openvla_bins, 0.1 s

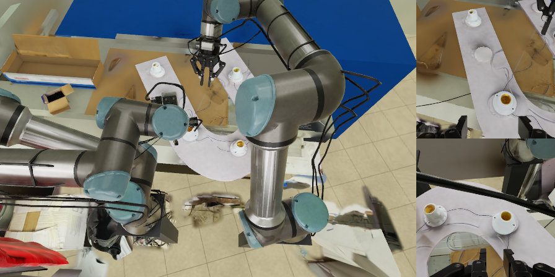R -9 -220 923, -11 84 54, -98 -17 7, 25. L -110 -46 797, -10 -4 99, 99 -13 10, 66. Camera 942, 2 -46 -89

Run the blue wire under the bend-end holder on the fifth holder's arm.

done
